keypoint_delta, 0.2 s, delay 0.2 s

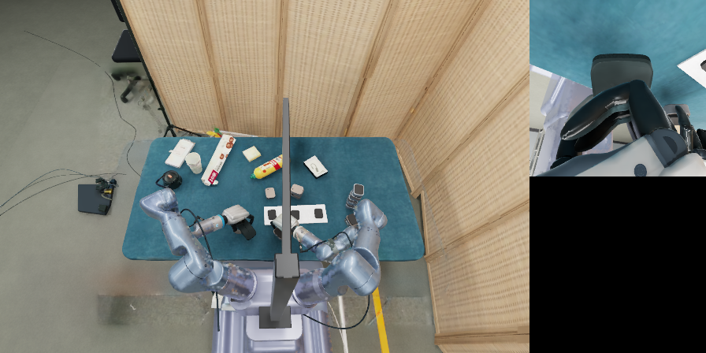R 62 1210 445, -29 91 -29, -69 1 72, 57, tips -25 92 116, -40 139 132, -35 80 77, -48 80 63, -63 77 56. L -100 1185 460, 38 81 -45, 76 0 66, 46, tips 14 95 112, 33 135 133, 34 76 83, 44 79 65, 61 78 58. Camera 1266, -1 85 53, 100 1 0

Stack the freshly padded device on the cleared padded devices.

R553484508479500516510499495t500500500 L500500500487500488513500511t500499501i500499500
